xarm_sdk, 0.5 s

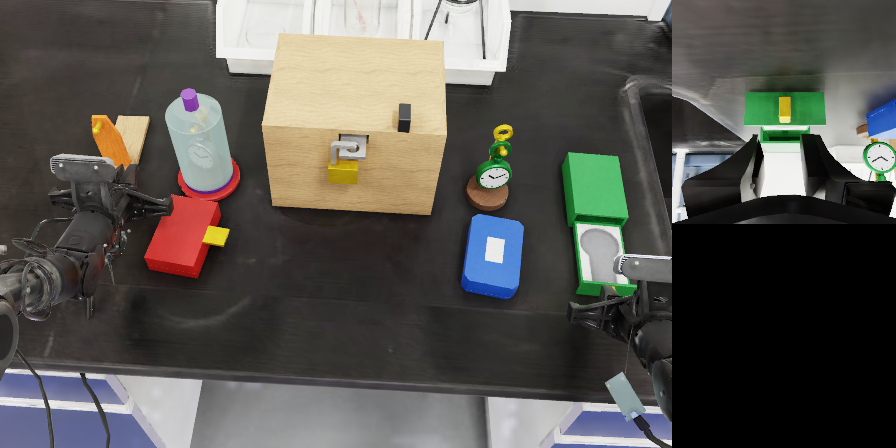R 446 -357 62, 79 -4 -61, 5 100 0, 25. L 600 328 66, 95 -3 -31, 3 100 0, 0. Camera 17 -17 816, 56 4 -82, 7 -100 0
right.set_servo_cartesian([446.4, -357.5, 62.3, 179.9, 52.4, 177.1])
right.set_gripper_position(240)
left.set_servo_cartesian([600.3, 328.0, 65.6, 179.9, 72.0, 178.0])
left.set_gripper_position(0)

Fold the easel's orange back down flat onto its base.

right.set_servo_cartesian([446.5, -357.4, 62.4, 179.9, 52.4, 177.1])
right.set_gripper_position(237)
left.set_servo_cartesian([611.2, 360.0, 75.4, 179.6, 73.7, 179.6])
